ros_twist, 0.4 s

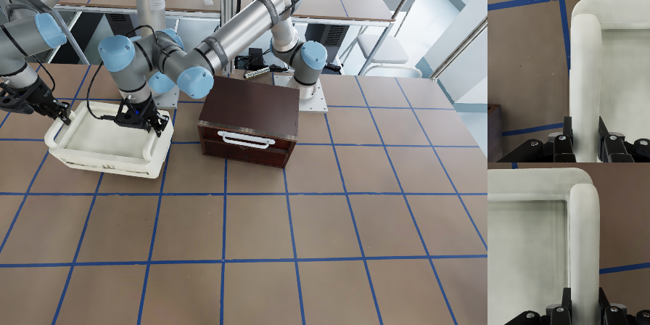R 345 -571 170, -1 1 -100, -13 -99 0, 23. L 389 -251 167, -1 0 -100, -13 -99 0, 23. Camera 876 8 809, -50 7 -86, 3 100 6

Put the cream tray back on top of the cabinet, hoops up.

right_twist: {linear: {x: -0.001, y: 0.019, z: 0.246}, angular: {x: 0.00, y: 0.00, z: 0.00}}
right_gripper: {position: 0.000}
left_twist: {linear: {x: 0.001, y: 0.020, z: 0.247}, angular: {x: 0.00, y: 0.00, z: 0.00}}
left_gripper: {position: 0.000}
